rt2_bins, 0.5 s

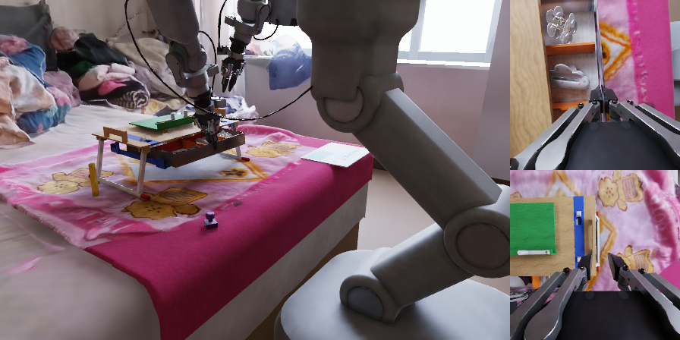R 547 -137 256, 35 0 -94, 0 -100 0, 31. L 407 81 114, 1 -28 -96, -100 -1 -1, 2. Camera -461 948 466, 59 -73 -33, -78 -63 0

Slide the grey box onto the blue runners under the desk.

0 128 128 128 128 128 128 174 144 128 128 128 128 128 255
